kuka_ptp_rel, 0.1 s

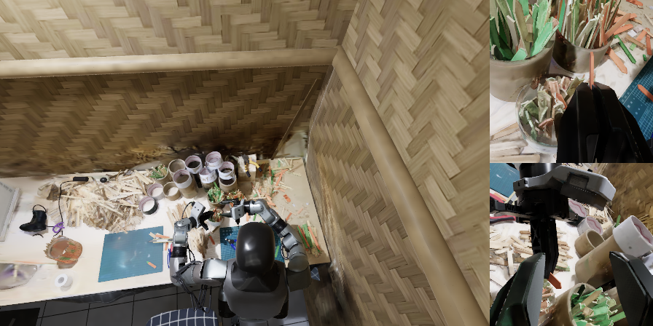R joints -64 -9 35 13 -2 -4 52, 268 157 215, -3 96 -26, 79 18 59, 44. L joints -6 50 21 -10 -35 42 -54, 277 210 128, 60 -65 -47, -63 -75 22, 1. Camera -120 36 1208, 54 3 -84, 7 -100 1

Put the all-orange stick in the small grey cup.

R: GRIP(43.9)
L: PTP_REL {A1 0.06, A2 -0.09, A3 0.05, A4 -0.15, A5 0.01, A6 0.11, A7 0.04}
L: GRIP(0.0)
